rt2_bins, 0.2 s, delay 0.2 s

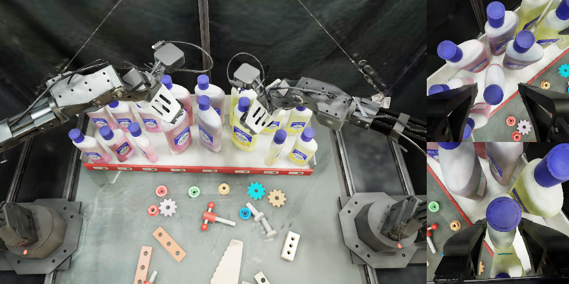R 268 -109 193, 30 40 -87, 80 -60 0, 43. L 257 90 271, 36 -33 -87, -67 -74 0, 53. Camera -140 -20 875, 44 1 -90, -1 -100 -2

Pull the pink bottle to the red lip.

0 118 129 133 128 128 128 255 128 128 113 128 128 128 0
